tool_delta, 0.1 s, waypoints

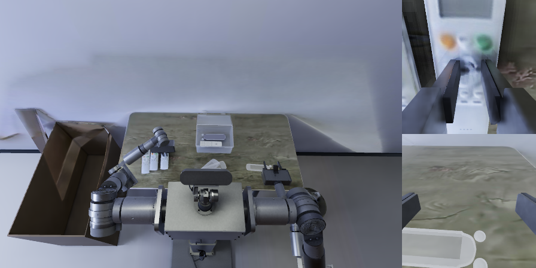R 448 1286 566, 2 36 93, 100 -1 -2, 80. L -230 1341 651, 0 100 0, 100 0 4, 16. Camera 1370, 1 86 52, 100 -1 0

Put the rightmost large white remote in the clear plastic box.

R503500500500500500500 L500503500500500500499
